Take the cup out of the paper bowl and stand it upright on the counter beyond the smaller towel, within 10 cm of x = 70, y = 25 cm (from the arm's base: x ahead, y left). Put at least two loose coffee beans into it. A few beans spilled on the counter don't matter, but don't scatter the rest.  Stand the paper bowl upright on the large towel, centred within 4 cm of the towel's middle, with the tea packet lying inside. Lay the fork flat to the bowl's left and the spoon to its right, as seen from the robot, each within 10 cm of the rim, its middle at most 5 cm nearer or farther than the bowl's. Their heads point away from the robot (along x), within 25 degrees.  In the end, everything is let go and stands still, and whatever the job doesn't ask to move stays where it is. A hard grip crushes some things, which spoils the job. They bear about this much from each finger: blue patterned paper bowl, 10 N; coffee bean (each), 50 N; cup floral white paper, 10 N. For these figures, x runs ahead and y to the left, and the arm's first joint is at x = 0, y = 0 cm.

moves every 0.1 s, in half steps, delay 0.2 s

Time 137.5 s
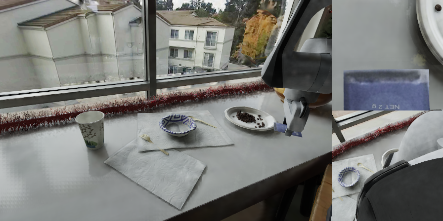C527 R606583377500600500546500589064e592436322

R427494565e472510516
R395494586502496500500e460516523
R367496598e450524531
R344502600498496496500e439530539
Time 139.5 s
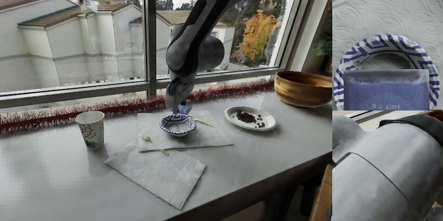C527 R513576399501600501543499590064e569448331

R486516508
R488514508
R492512508
R494506506
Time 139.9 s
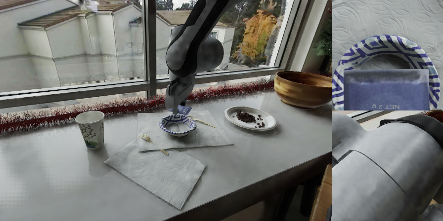C527 R512577399500600500543500590064e569449332

hold
hold
R500496498
R502496496
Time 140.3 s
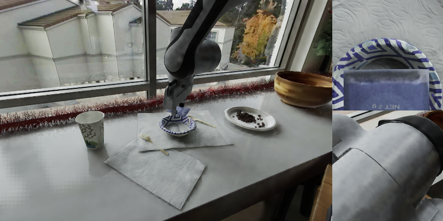C527 R511579400500600499543501590064e568450334

R502496496
R502496496
R502496498
R502496498
R502496498
R502496498
R504520496
R504544494
R504564494
R500572496
R498568500
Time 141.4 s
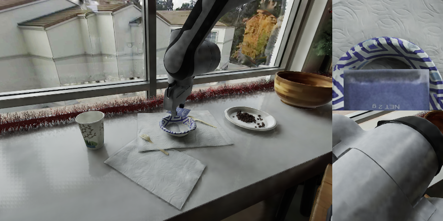C527 R512581400501600499543501590064e568451335

R494554504
R492542508
R492534510506498502500
R492528510506498504500
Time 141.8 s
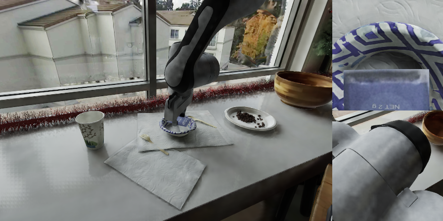C527 R513590398501600498543502590064e565455338

R494526508506500504500
R494526506
R494524506
R494524506
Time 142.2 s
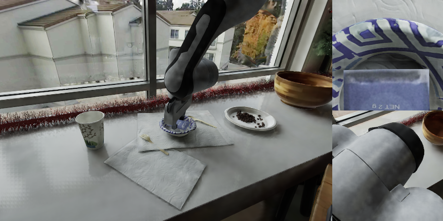C527 R512593399501600498543501590064e563458340

R494518506
R494512506
R494508506
R494504506
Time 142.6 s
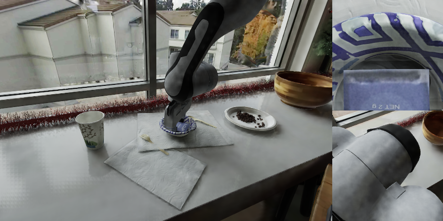C527 R512596399501600498543501590064e563459341

R496504504
R498504502
hold
hold
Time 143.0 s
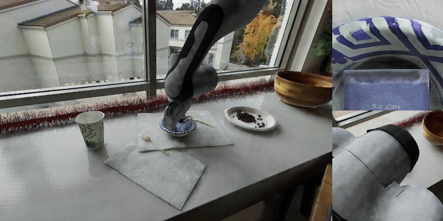C527 R512596399500600499543500590064e562460341

hold
hold
hold
R500498500500500498514
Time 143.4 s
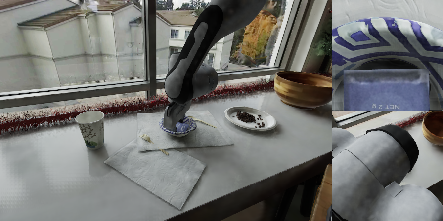C527 R512597399500600500543500590064e562460341

R500498500500500498509
R500498500500500498505
hold
hold
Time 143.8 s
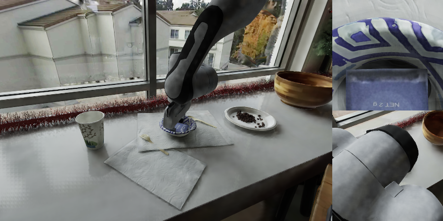C527 R512597399500600500543500590076e562460341

hold
hold
hold
R502484498
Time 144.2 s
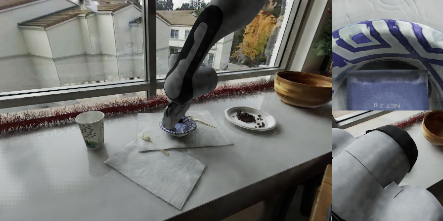C527 R511597399500600500543500590071e562460341

R502470498
R504448496
R506428494
R512392488498506500500
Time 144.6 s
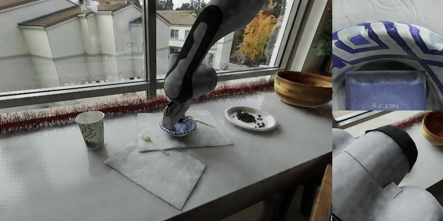C527 R511596400500600501543499590071e562460341

R520364478498514500500
R533344466498526500500
R543334453498536500500
R549334441498542500500
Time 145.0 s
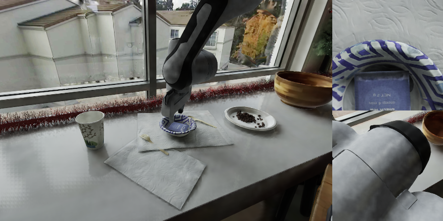C527 R510584401500600501547499589071e566453336

R553338435498546502500
R551364437498538502500
R549388443498528502500
R539432453498516502500
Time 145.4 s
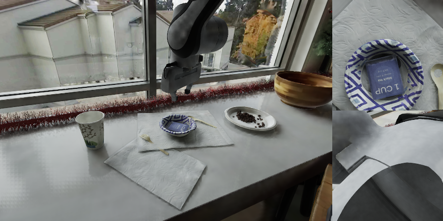C527 R514560398501600501564499577071e575442324

R531468462496508500500
R522492470
R518502476
R514504480
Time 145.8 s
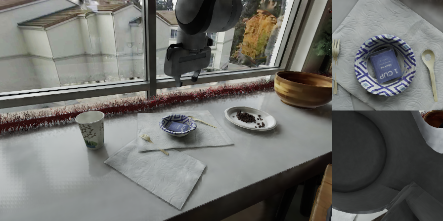C527 R518549394500600501570499571071e583436316

R512500482
R512500484
R512500484
R510500484
R510500484
R510500482
R510500484
R510500484
R510500484
R510500484
R510500484
R510498484
R508496486
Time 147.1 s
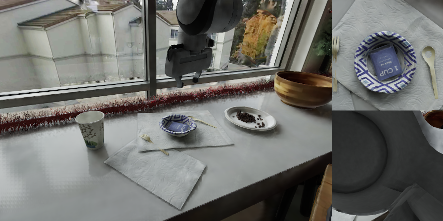C527 R518550393501600500571499571071e583436316

R506494490
R504494494
R502494496
R502496496
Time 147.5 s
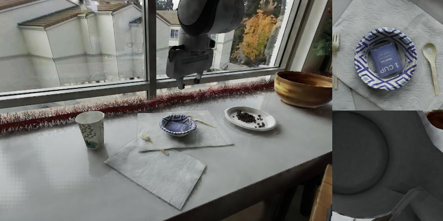C527 R519550392501600500571500571071e584436316

R500496496
hold
hold
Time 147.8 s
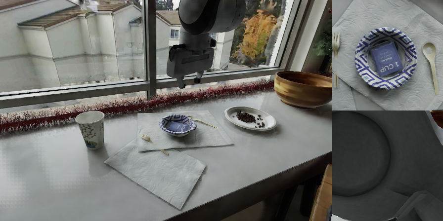C527 R520549392501600500571500571071e584435315

done
